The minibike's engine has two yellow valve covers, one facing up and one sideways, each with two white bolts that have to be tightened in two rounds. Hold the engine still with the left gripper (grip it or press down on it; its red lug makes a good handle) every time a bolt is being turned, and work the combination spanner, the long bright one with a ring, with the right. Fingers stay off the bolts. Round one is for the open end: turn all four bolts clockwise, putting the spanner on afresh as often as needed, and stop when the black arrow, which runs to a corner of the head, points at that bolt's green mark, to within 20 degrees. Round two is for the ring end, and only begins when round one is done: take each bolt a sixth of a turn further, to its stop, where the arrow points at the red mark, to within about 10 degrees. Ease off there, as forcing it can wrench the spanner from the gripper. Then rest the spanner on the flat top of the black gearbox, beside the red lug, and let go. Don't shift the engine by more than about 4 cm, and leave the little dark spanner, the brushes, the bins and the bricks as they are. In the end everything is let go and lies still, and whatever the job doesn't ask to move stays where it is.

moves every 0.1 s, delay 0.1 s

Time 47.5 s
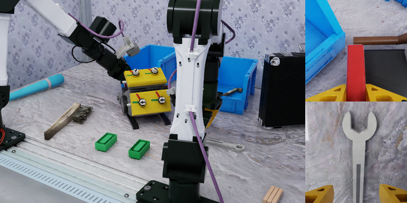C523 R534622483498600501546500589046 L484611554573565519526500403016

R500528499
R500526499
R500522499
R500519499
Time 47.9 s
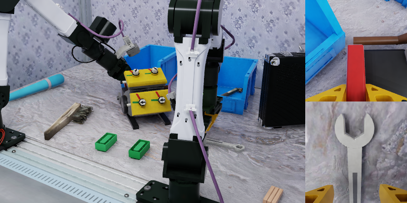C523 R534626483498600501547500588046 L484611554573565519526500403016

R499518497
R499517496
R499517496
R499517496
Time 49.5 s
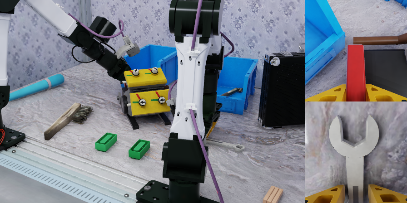C523 R534630483498600501548501588017 L484611554573565519526500403016

hold
hold
hold
R500499499500500500484
R500499499500500500484
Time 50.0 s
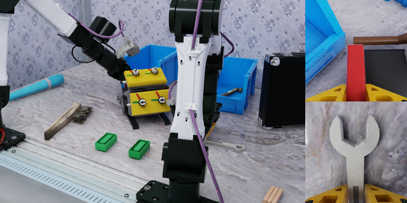C523 R533630483498600500548501588015 L484611554573565519526500403016

R500499499500500500487
R501499499500500500487
R500499499500500500487
R500494499
R500488500
R501472500500501501490
R501456501500502502490
R498436509502505504490
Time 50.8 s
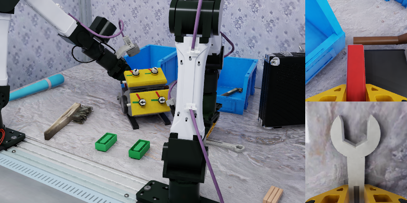C523 R533629482497600498548503588014 L484611554573565519526500403016

R496422517505508507490
R489418520504511511490
R482419519502513514490
R473427522499516517490
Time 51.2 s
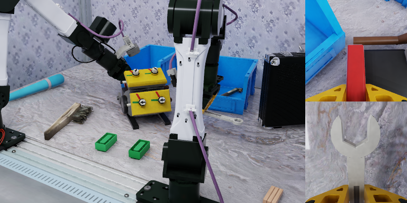C523 R532608490492600506552499585014 L484611554573565519526500403016

R466436526497517519490
R458455531494517521490
R450467536492516522490
R453481533492514519490
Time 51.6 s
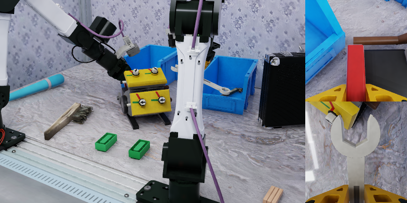C523 R525589502479597512564504577014 L484611554573565519526500403016

R460490529494512516490
R473498516495510511490
R484502509496507508490
R491499506498504505490
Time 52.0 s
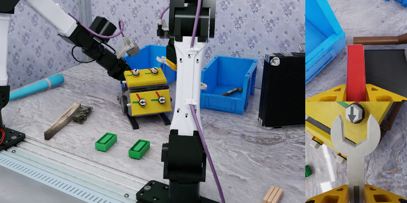C523 R515588511468594510570516570014 L484611554573565519526500403016

R493497506499503504490
R494496505500502503490
R494495505501501503490
R494495505
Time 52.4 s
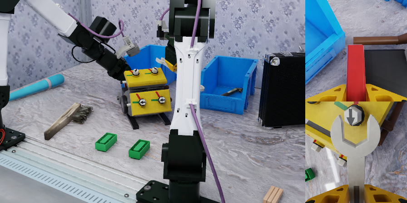C523 R515588511467594509572519567014 L484611554573565519526500403016

R494495505
R495495505
R496497503
R497499501
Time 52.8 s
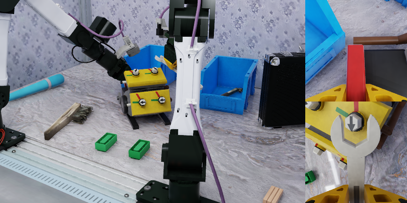C523 R514587512466593510572519567014 L484611554573565519526500403016

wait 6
R501503501
R500506502499500500490
R500511503
R499516505498501501490
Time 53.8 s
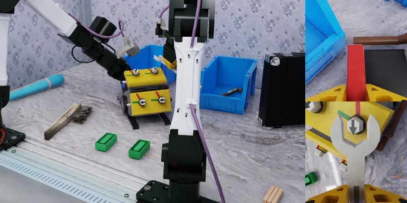C523 R513588513465593510571520567014 L484611554573565519526500403016

R499516505
R499517505
R500514505
R500511505
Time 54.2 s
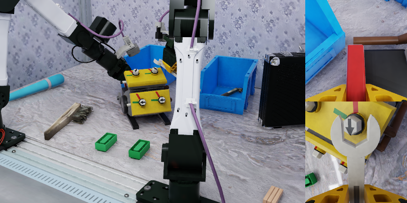C523 R513591513464593507572522566014 L484611554573565519526500403016

R500508505
R500507504
R500507504
R500506503
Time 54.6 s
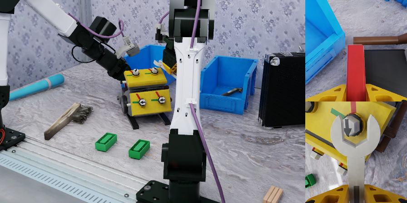C523 R513592513464593508572522566014 L484611554573565519526500403016

R500503503
R500502502
hold
hold
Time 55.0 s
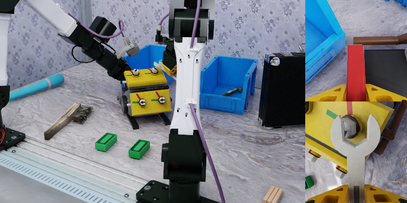C523 R513593514464593509572522566014 L484611554573565519526500403016

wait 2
R498503498498500501490
R497506498
R495508497497499501490
R494509496496498500490
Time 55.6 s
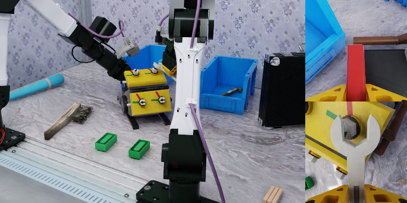C523 R512594514463593508572523566014 L484611554573565519526500403016

R494506497497498500490
R493505495497498500490
R491505493497497500490
R488506492497497500490
R486506490496496500490
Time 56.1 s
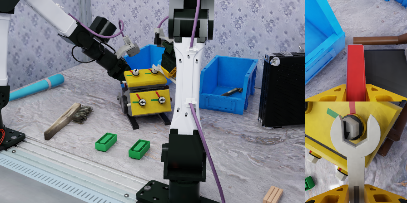C523 R512595514463593507571524566014 L484611554573565519526500403016

R483506488496495500490
R485505490498497498490
R488502493501498497490
R495498496506502494490
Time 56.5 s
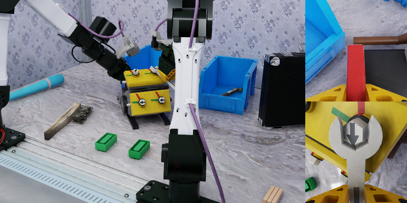C523 R510597513463593505571525566014 L484611554573565519526500403016

R496496498509504491490
R498496499511505488490
R499495501512506486490
R500496502513506484490
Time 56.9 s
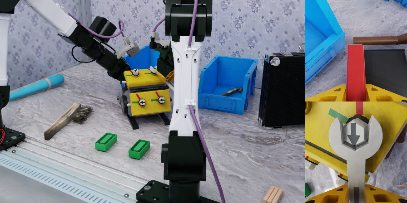C523 R509597513469594514575514564014 L484611554573565519526500403016

R501496502513506483490
R502495502511505485490
R502494502509504488490
R502493501507502491490
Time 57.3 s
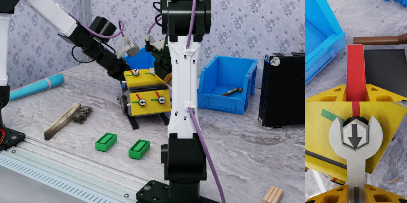C523 R509598513483595525580498560014 L484611554573565519526500403016

R502494500505500494490
R502493500503500495490
R502493499503499496490
R502493499503499496490
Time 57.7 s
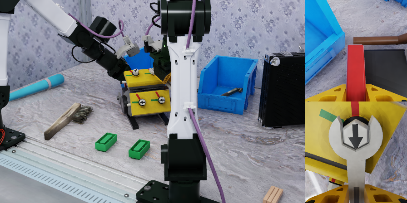C523 R509598513487595528580494559014 L484611554573565519526500403016

R501494499503499497490
R501494499502500498490
R501494499
R501494499
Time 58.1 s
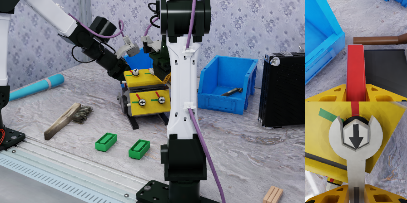C523 R509598513490595529580491559014 L484611554573565519526500403016

R501494499
R501494499
R501496499
R501498500
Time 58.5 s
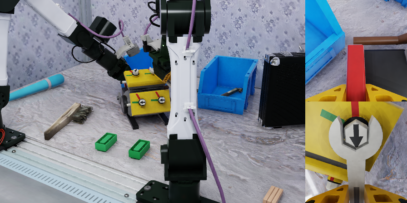C523 R509597513490595530580490559014 L484611554573565519526500403016

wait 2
R499499500498503500490
R497499500495506500490
R493499500492514501490
R489500500490521503490
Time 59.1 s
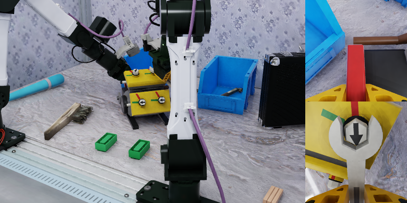C523 R509596512490595529582491557014 L484611554573565519526500403016

R486507498489531506490
R488513498488539509490
R488513498489545512490
R487510501490547513490
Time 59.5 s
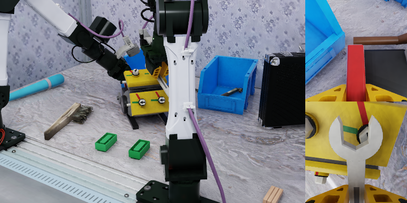C523 R503594510489596525593501536014 L484611554573565519526500403016

R485508505491548514490
R482507507492549515490
R481506510493547515490
R482505512493545514490
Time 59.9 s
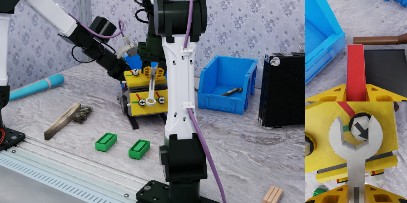C523 R499594509488597523599514493014 L484611554573565519526500403016

R485504513494537512490
R488504514495531510490
R492506512496523507490
R494508511497516505490
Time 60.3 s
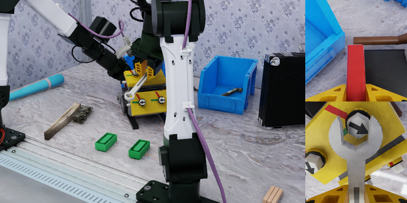C523 R495593509485596524589523460014 L484611554573565519526500403016

R499509510498507502490
R504509509499500500490
R507510508500491496490
R510511506501485494490
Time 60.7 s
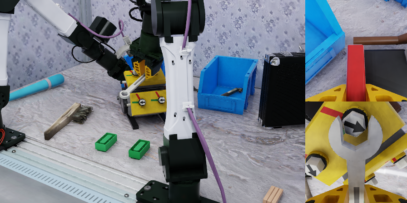C523 R494593509485596524586525455014 L484611554573565519526500403016

R510511504501481493490
R512512503501481492490
R512510503500487494490
R512509502499492495490
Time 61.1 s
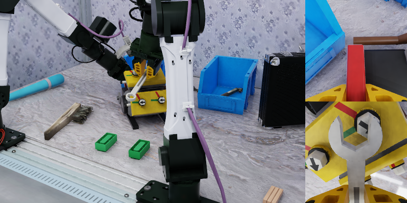C523 R495593510485596524593522471014 L484611554573565519526500403016

R512504500498497496490
R511498499498499497490
R511493498
R512487499
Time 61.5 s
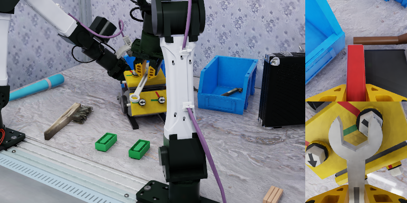C523 R495593508485597521595520476014 L484611554573565519526500403016

R511484502
R511484503502502498490
R510488504502502499490
R510491504
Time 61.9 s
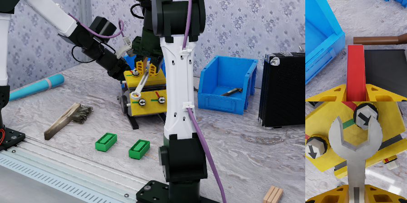C523 R496591507486597520595519476014 L484611554573565519526500403016

R509492505502502499490
R508491506503501499490
R508491507503501499490
R507493506503501499490
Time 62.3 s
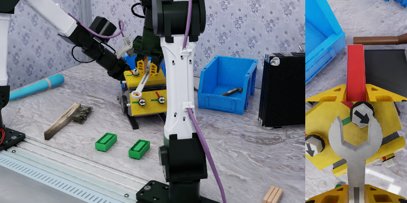C523 R497590507486597520595519476014 L484611554573565519526500403016

R505496504
R502500501
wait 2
R505499501500493499490
R510498502500485499490
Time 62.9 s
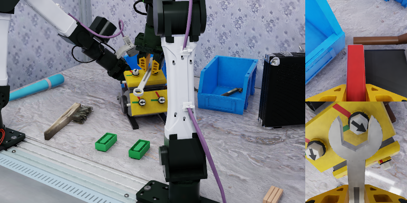C523 R498589508486597522595519476014 L484611554573565519526500403016

R520498504500467499490
R528502505499452499490
R529514506498439500490
R526527505497431502490
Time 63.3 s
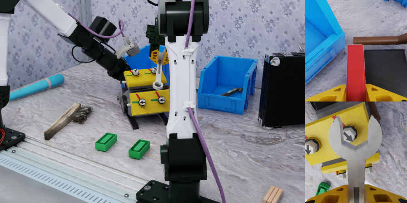C523 R507583511484596524599516504014 L484611554573565519526500403016

R516535502496437504490
R507535501497445506490
R497529498497462507490
R491524498497476507490
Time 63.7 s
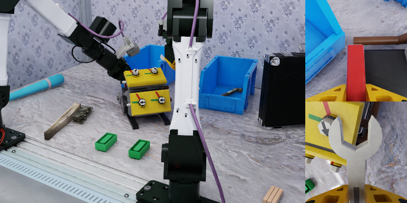C523 R516589514476596512583513555014 L484611554573565519526500403016

R489519497496487506490
R490517497495493506490
R491517497494496506490
R491517497493498506490
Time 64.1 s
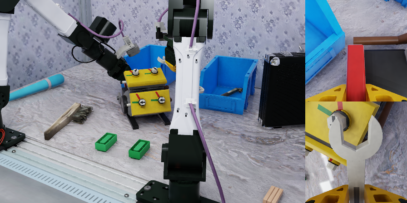C523 R516590515474596511573512567014 L484611554573565519526500403016

R492518497493499506490
R492518497493499506490
R493516497493500505490
R495511496495500503490
